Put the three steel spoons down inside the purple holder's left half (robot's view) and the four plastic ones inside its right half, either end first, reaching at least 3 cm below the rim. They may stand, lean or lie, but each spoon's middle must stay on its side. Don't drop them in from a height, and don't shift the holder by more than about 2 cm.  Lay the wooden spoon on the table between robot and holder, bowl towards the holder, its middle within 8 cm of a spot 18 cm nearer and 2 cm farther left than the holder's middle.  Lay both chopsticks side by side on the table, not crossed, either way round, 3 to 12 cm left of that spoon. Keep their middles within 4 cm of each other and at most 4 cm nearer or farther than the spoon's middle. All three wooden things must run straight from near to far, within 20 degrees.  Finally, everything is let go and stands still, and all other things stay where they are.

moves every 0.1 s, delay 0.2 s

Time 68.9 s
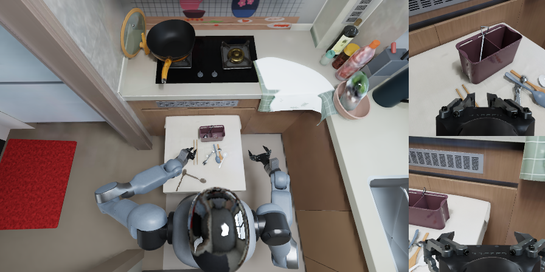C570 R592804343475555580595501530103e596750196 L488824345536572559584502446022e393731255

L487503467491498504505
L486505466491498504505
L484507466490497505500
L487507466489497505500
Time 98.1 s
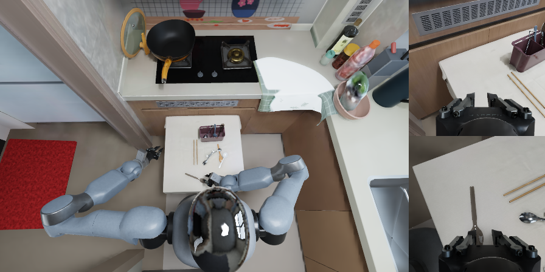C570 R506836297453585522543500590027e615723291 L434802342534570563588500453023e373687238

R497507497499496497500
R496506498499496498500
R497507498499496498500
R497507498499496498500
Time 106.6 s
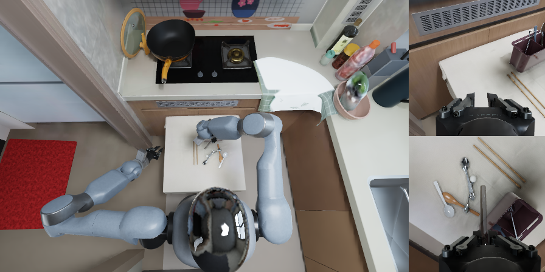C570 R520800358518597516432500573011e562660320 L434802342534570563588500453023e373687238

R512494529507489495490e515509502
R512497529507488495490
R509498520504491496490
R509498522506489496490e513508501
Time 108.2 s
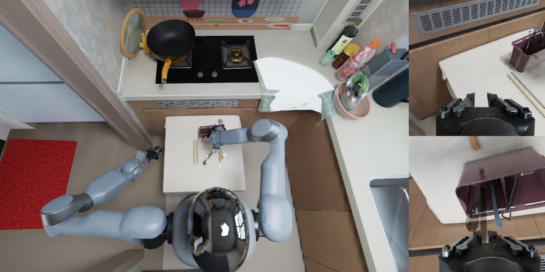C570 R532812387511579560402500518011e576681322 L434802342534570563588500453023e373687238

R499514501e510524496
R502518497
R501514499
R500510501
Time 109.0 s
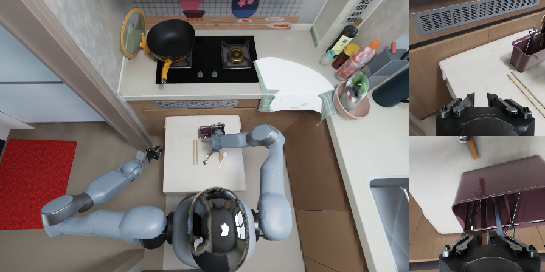C570 R532822386511579561401500517011e579695320 L434802342534570563588500453023e373687238

R500505501
R499503500e505509497
R498501500e506508497
R501502499
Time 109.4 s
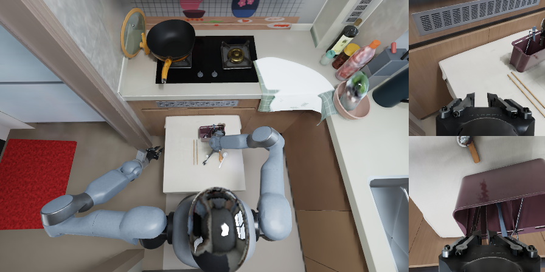C570 R532825386511579561402500518011e580698319 L434802342534570563588500453023e373687238

hold
hold
hold
hold
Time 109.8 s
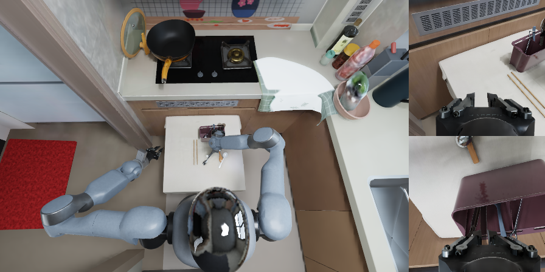C570 R532825386511579561402500518011e581700318 L434802342534570563588500453023e373687238

hold
R500500500500500500514
R500499500500500500513
R496485485498501500511
R492472470497503500500e516487499
R484475464496504502500e515493498
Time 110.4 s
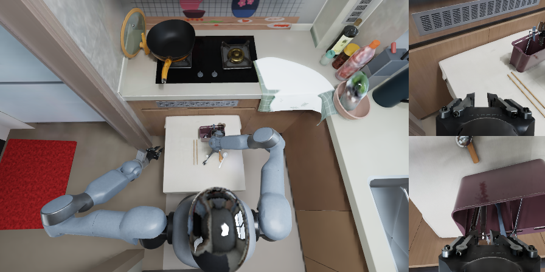C570 R532824385512579560402501519022e582699318 L434802342534570563588500453023e373687238

R482489461494505503500
R485495465494505502500
R485499467494505502500
R483502467494505502500e503516495
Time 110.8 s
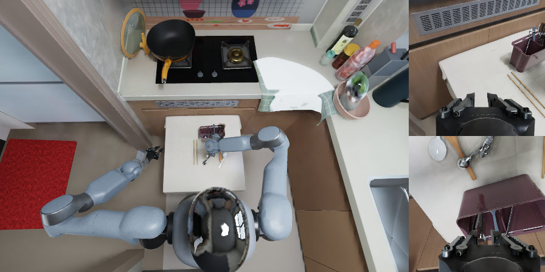C570 R528817372515583554403501525023e585697318 L434802342534570563588500453023e373687238

R484505467494504502500e504522493
R486510465494505503500
R486511467494506503500
R485512467494506503500
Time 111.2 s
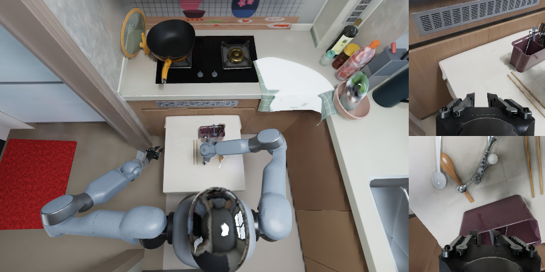C570 R523818359517587546405501532023e585703317 L434802342534570563588500453023e373687238

R485514469493507503505e499526491
R486517468492508504505e500531488
R489516473492508504500
R492515479492509504500
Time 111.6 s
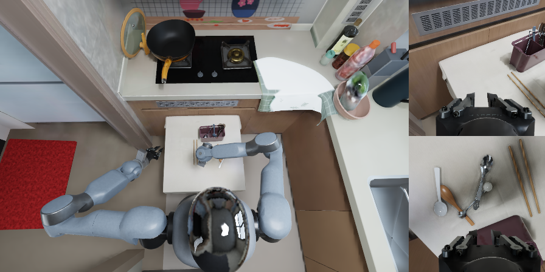C570 R517823347517592536409500541025e583710315 L434802342534570563588500453023e373687238

R491514483492510505500
R493512487494508504500e503519490
R496512492497505502500e502518490
R499513493498503501500
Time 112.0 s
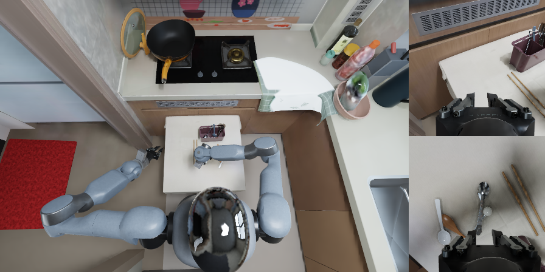C570 R513829338515596524415500552027e583718311 L434802342534570563588500453023e373687238

R499512494
R497509496499501501500
R498508496
R499507497499501501500e502511493
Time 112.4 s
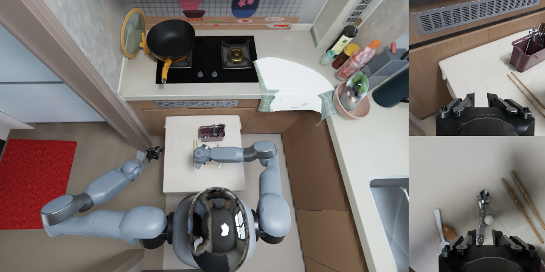C570 R512834336514597521417501555027e583723308 L434802342534570563588500453023e373687238

R498507496e501512492
R500507495499502501500
R501506497
R500503500
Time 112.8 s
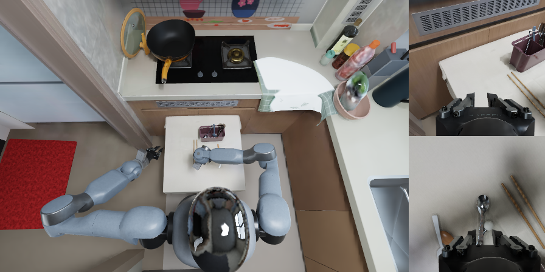C570 R511836334513597520417500556027e583726306 L434802342534570563588500453023e373687238

hold
hold
hold
R498515498
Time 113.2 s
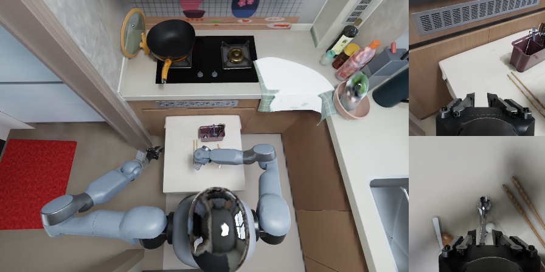C570 R512837334513597519418500557027e582728305 L434802342534570563588500453023e373687238

R496529495499501500500
R499526494
R502519500e496516489
R503517504e498515488
R504515500
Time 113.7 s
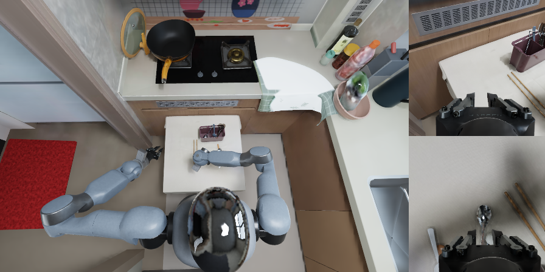C570 R510846333513597519418500557027e579732303 L434802342534570563588500453023e373687238

R503510502
R501505503
R501503501
R500501500500500500472e501508493
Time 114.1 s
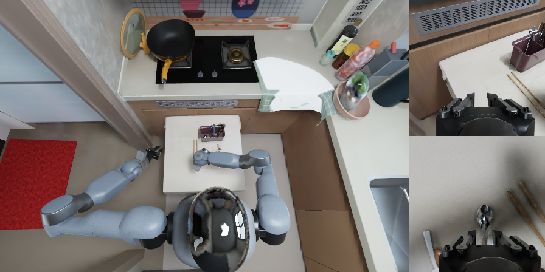C570 R511851333513597518418501557027e579736300 L434802342534570563588500453023e373687238

R499501500500500500472e501509492
R501502498500501500482
R502501500500500499492
R502496500500500499492
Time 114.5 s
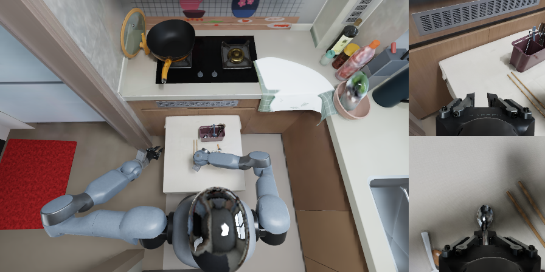C570 R511851334513597518418500558008e579737298 L434802342534570563588500453023e373687238

R502492500500500500492
R501475501
R500460502
R496470503e509494503
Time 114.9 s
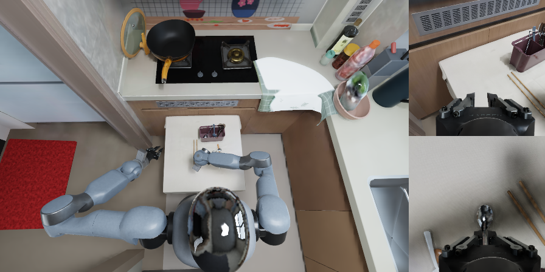C570 R511850333514597518418501558008e579737298 L434802342534570563588500453023e373687238

R496488502e503501498
R500500498
hold
hold
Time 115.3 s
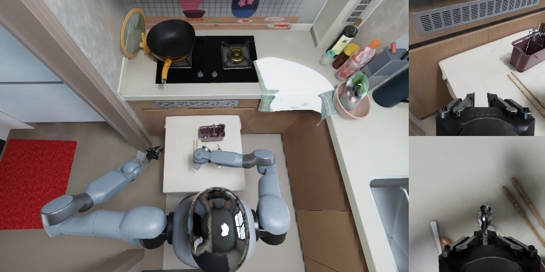C570 R511840333513597518419500558008e583734300 L434802342534570563588500453023e373687238

hold
R500495500493500504492
R500491499486500508492
R501481507485503509492
R501475508484504509492
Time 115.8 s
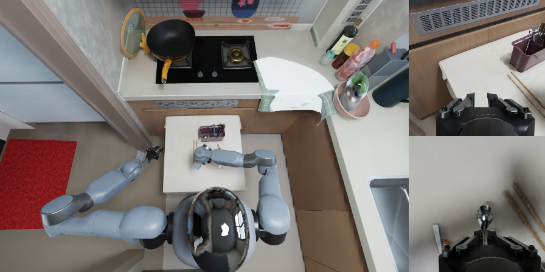C570 R511839332509599510418502557008e585734300 L434802342534570563588500453023e373687238

R500468511484506508492
R502465513484508507492e505478514
R499462518486509507492e502475517
R503462524487511505492
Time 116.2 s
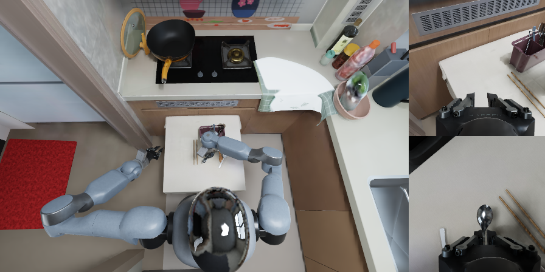C570 R510829332496599485421506561008e589730302 L434802342534570563588500453023e373687238

R501465525488513506492
R498468528489514507492
R497472529490515507492e497480512
R497474531491517507492e498478513
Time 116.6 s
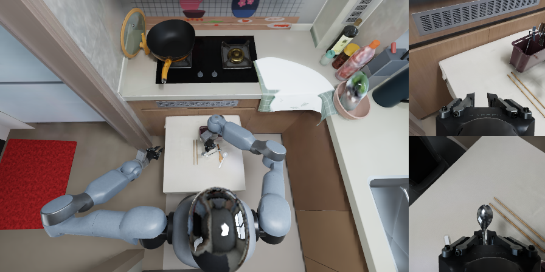C570 R509814339483593467430512571008e589722307 L434802342534570563588500453023e373687238

R501479534494517506492
R500483532495518506492
R499486529496519507492
R498488529497519507492e511495499
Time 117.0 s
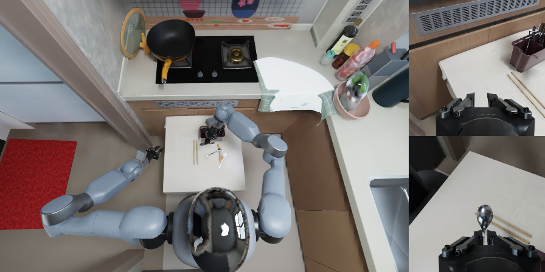C570 R507804350465585462446515583008e589717310 L434802342534570563588500453023e373687238

R499492527498519507492e514495497
R500493527500519506492
R500495525501519506492
R497496520501518506492
